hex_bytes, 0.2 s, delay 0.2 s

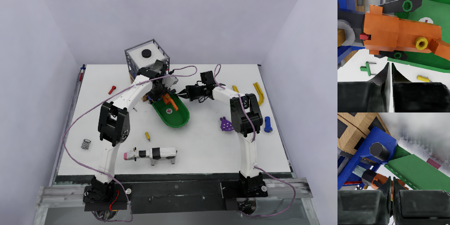R 68 896 654, -77 58 27, 17 59 -79, 0. L -49 865 600, 17 93 32, 66 13 -74, 0. Camera 981, 2 86 52, 100 -2 0

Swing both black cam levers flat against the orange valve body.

80F8107C680680B804FFF7EA80A7EB7FA7DB7F3FFF
